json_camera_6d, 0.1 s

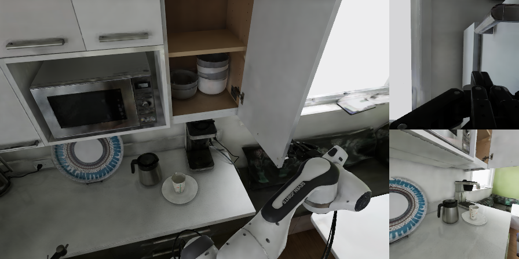R 396 52 958, -23 -44 87, -97 15 -18, 0. Camera 1254, 0 -77 -64
{"arm": {"position": [0.396, 0.052, 0.958], "rotation": [0.054, 0.883, 0.466, -0.972, 0.154, -0.178], "gripper": 0.000}}

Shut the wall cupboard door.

{"arm": {"position": [0.315, 0.065, 0.941], "rotation": [0.126, 0.911, 0.392, -0.913, 0.261, -0.313], "gripper": 0.000}}
